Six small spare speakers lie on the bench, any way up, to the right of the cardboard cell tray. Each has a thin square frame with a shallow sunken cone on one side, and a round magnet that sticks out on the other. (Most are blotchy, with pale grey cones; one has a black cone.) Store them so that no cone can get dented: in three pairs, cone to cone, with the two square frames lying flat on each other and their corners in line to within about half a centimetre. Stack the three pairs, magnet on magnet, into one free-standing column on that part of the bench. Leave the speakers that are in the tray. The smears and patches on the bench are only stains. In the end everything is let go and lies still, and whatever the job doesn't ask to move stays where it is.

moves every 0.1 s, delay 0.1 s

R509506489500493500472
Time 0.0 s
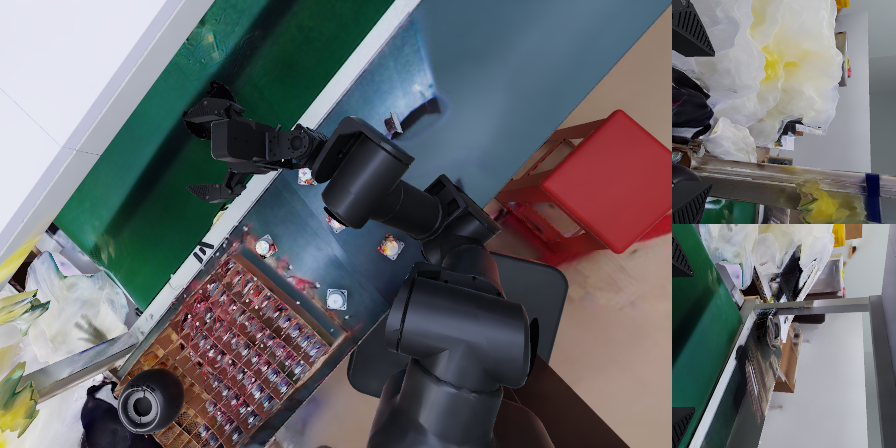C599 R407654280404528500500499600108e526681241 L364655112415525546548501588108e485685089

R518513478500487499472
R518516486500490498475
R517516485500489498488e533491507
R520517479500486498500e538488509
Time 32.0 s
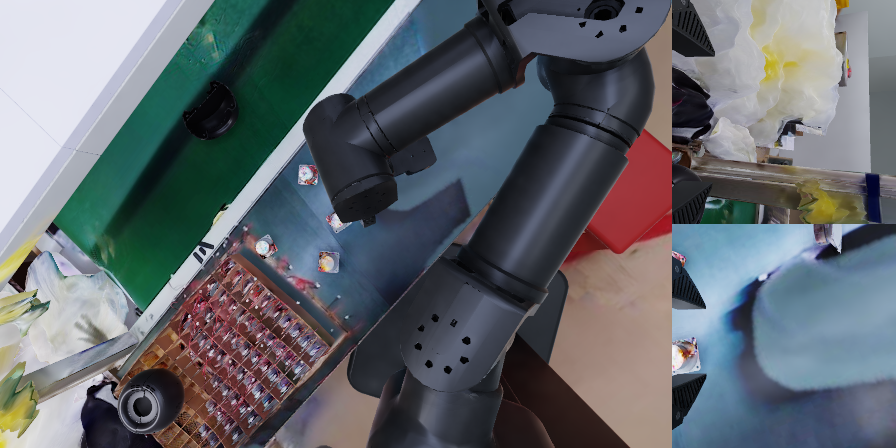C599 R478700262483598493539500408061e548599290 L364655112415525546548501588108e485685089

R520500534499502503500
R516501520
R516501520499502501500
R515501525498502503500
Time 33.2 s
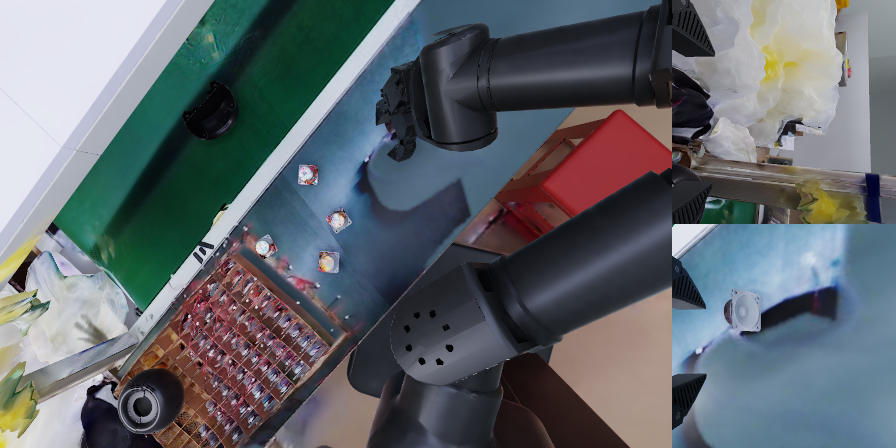C599 R495700293471595489535500406061e568582273 L364655112415525546548501588108e485685089

R510501518500502501500e500495498
R506500514500502502500e499495499
R507501511
R506501509
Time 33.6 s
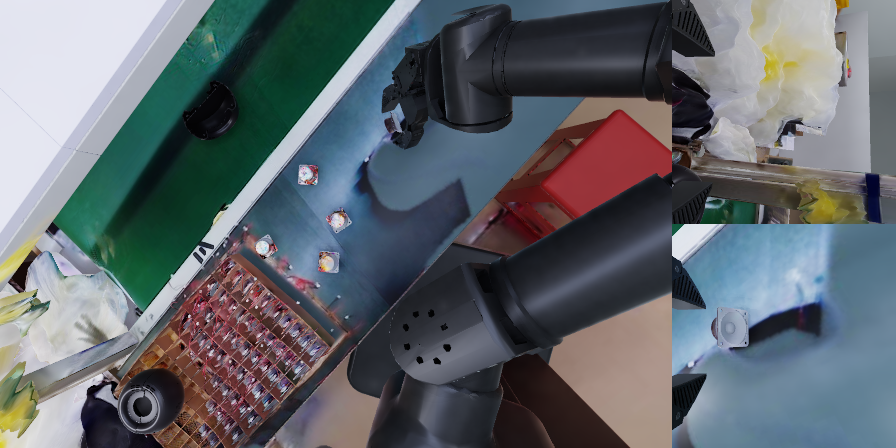C599 R497700298469595490533501406061e568581272 L364655112415525546548501588108e485685089

R505501508499501501500
R504500507
R504500507
R503500507
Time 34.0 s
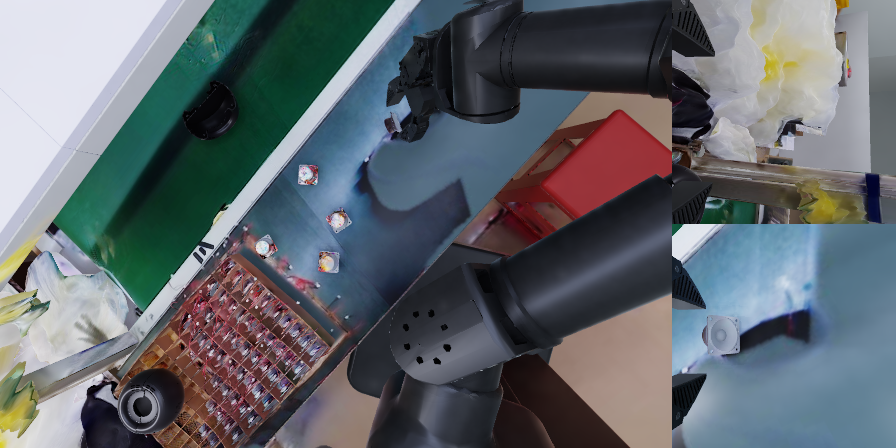C599 R499701301468594489532500405061e569581272 L364655112415525546548501588108e485685089

R502500505
R501500502
R499500501
R500500501
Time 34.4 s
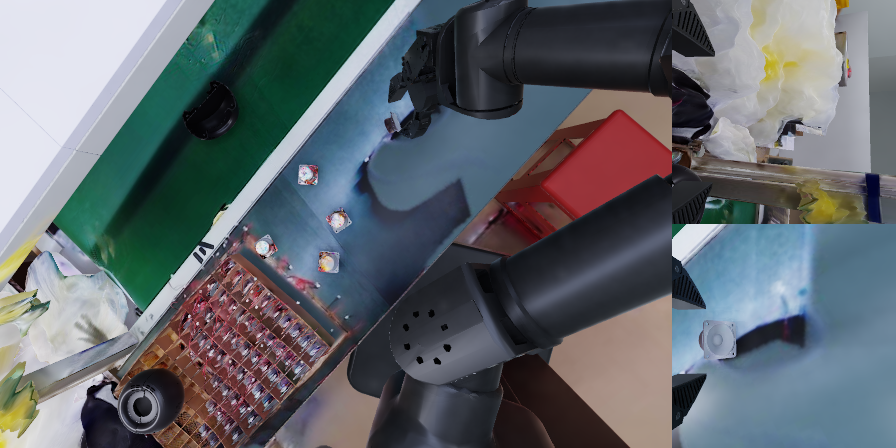C599 R500701303468594489532500405061e569582272 L364655112415525546548501588108e485685089

hold
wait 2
R497512499500499501500
R495520499
R496517497
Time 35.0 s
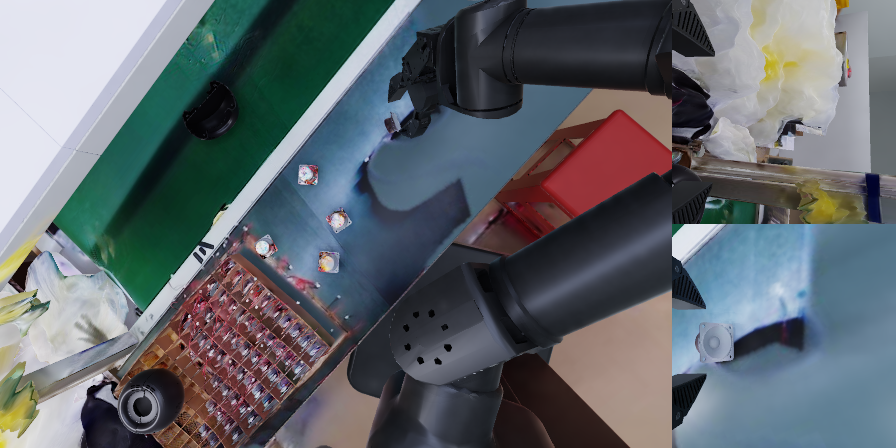C599 R499704303468594489533500406061e568583273 L364655112415525546548501588108e485685089

R497514499
R497514500
R497513498499499500500
R498510499
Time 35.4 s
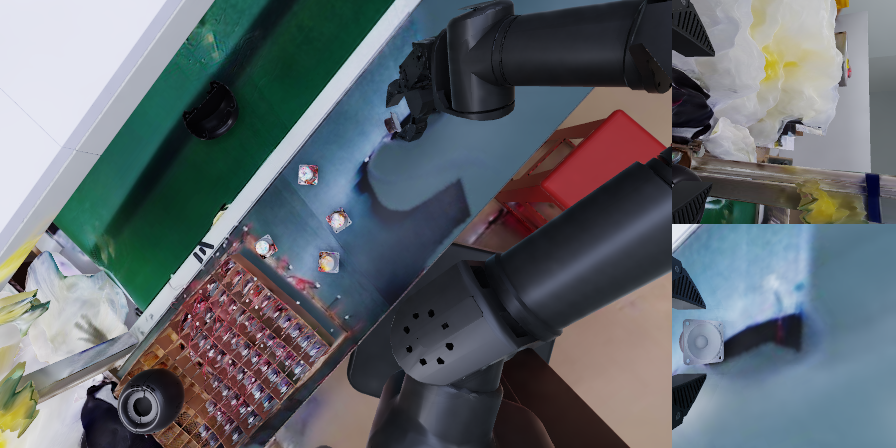C599 R498710302468594488534500406061e566586276 L364655112415525546548501588108e485685089

R498506500
R498506500e494499504
R498507500e494499505
R500508499
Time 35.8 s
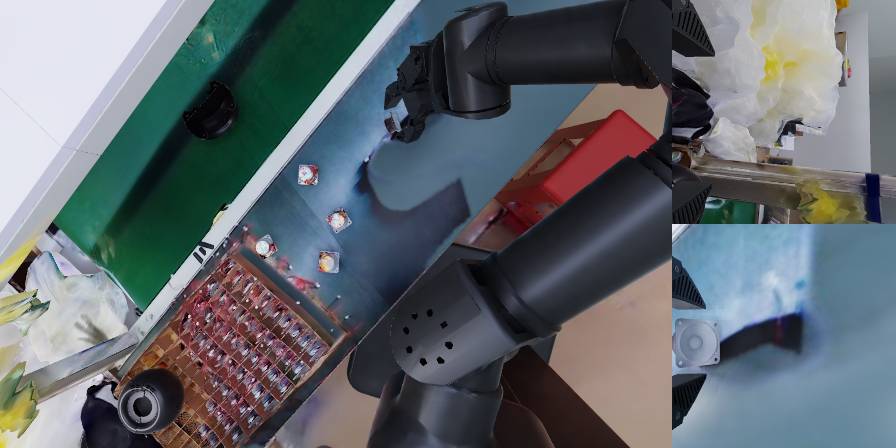C599 R498712302467594488534500406061e565587278 L364655112415525546548501588108e485685089

R500508499
R500506499
R499503499
hold
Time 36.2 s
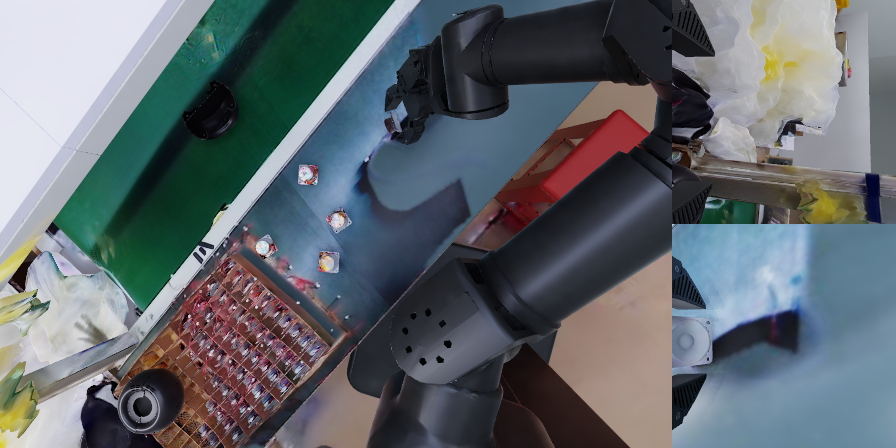C599 R498714302468594488534500406061e563588279 L364655112415525546548501588108e485685089

hold
hold
R499500500500500500460
R500500500500500500460
R500500500500500500460
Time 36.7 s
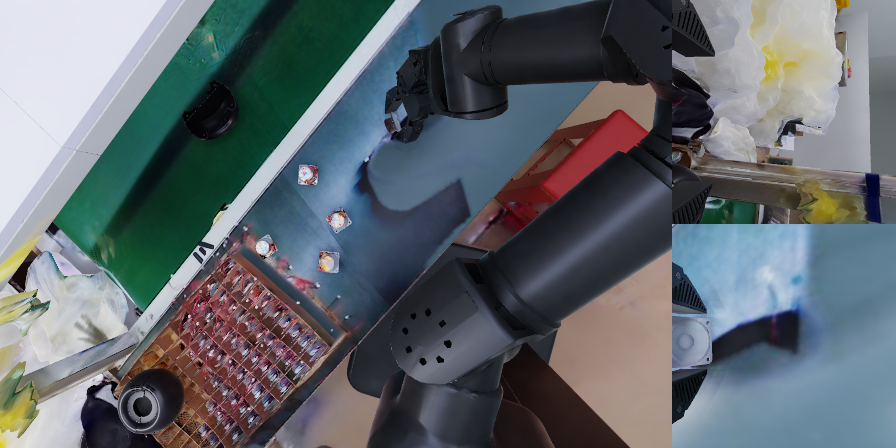C599 R498714302468594488534500406048e563588279 L364655112415525546548501588108e485685089

R500500500500500500460
R499500500500500500460
R500500500500500500460
R498488498501503497490
